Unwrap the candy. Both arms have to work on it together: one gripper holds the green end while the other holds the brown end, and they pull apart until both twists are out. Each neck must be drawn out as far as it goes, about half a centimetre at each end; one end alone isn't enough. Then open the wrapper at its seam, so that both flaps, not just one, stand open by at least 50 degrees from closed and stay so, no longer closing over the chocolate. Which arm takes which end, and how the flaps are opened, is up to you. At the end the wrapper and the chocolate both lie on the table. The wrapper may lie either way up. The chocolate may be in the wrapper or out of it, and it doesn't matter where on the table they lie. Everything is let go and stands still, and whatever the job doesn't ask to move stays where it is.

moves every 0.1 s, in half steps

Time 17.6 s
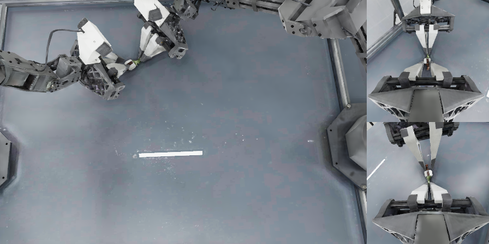C573 R475700348439562450444511582003 L466695342559567546561500421019

R498494502 L494480494
R500494504 L498482496500498502500
R500496506 L500490500500494502500
R500496504 L506498500498494502500
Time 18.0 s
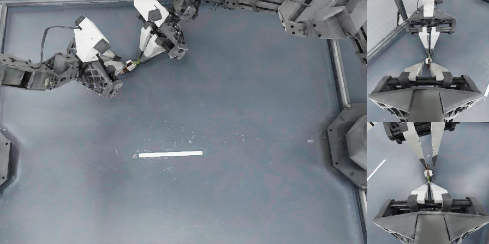C573 R475700348439561450444511582003 L464693342556568547564500423019

R500496502 L510498500500496500500
R500496502 L512496500500498498481
R500496502 L510498500500500498481
R500496502 L508500500502502500493
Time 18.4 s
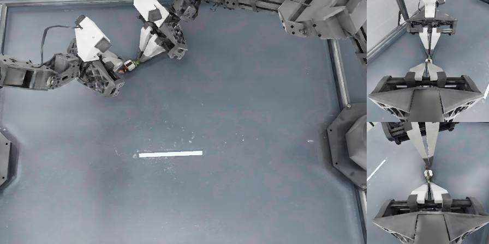C573 R475700348439561450444511582003 L465692342556568548565500424000

L506500500
R500498504 L508500498
R500498502 L506502498
L504502498
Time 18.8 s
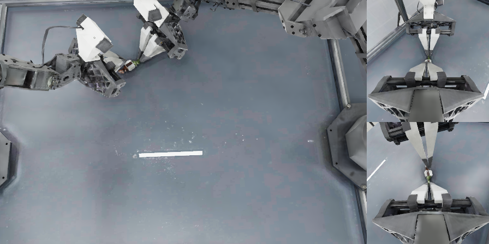C573 R475700348439561450444511582003 L466692342556567548565500424000

hold
hold
R500498504
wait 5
L506502500
L512504500
L512504502
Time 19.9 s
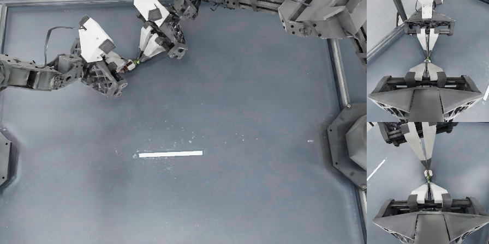C573 R475700348439561450444511582003 L467693342556568548565500424000

L508508502
L508510504500496500500
L506512502
L504506502
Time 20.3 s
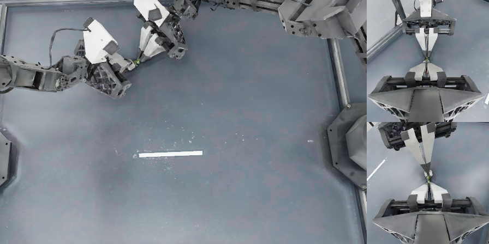C573 R475700348439561450444511582003 L468694343555568549565501424000

hold
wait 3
L500502502
L498508500
L498510500
